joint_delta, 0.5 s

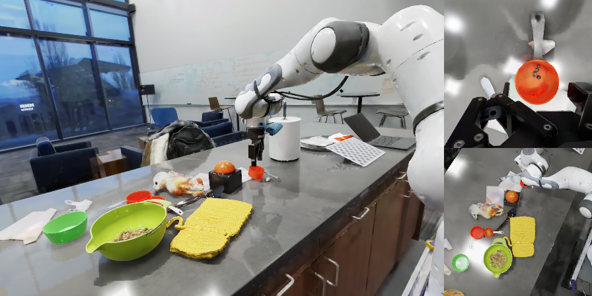R joints -28 38 9 -83 -6 121 -41, 673 -259 71, 0 -1 -100, -39 92 -1, 82. Camera 27 482 412, 74 -62 -26, -65 -75 -7

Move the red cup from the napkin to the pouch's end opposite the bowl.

R499502502506503492498507
